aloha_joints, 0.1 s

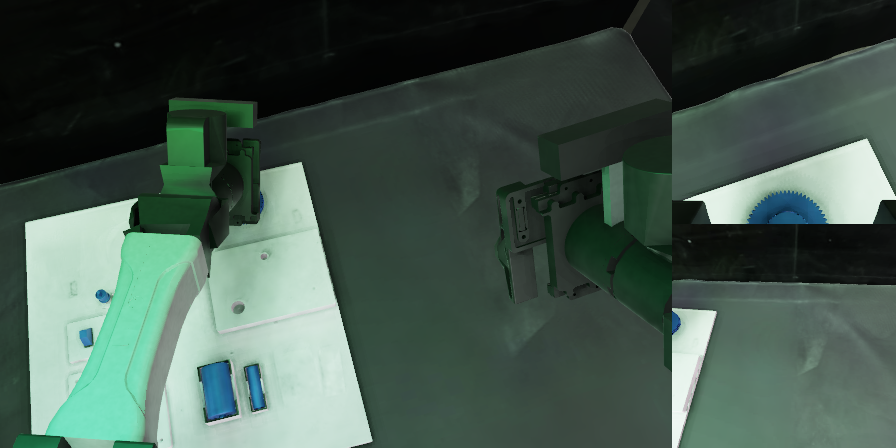R joints 1 72 71 -40 0 0, 340 -244 236, 76 1 -65, 1 -100 0, 73. L joints -22 146 129 -29 0 1, 580 15 40, 63 -26 -73, -38 -92 0, 30. Camera 182 -7 757, 41 -11 -91, -31 -95 -2
[-0.384, 2.554, 2.244, -0.513, 0.003, 0.009, 0.40, 0.013, 1.257, 1.245, -0.700, 0.001, 0.003, 0.99]

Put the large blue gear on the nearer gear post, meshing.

[-0.370, 2.501, 2.246, -0.548, -0.010, -0.008, 0.00, 0.013, 1.257, 1.245, -0.700, 0.001, 0.003, 0.99]
